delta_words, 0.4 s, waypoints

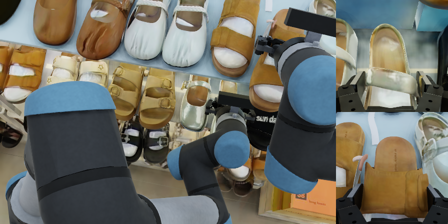R 239 560 357, 18 71 68, 96 2 -27, 67. L 182 891 374, 15 70 70, 98 -1 -20, 58. Camera 1300, 0 93 36, 100 0 0

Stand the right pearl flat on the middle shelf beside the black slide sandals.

R right 10 down 23 away 34 tipaway 0 close 39 L right 5 down 27 away 33 tipaway 0 close 40
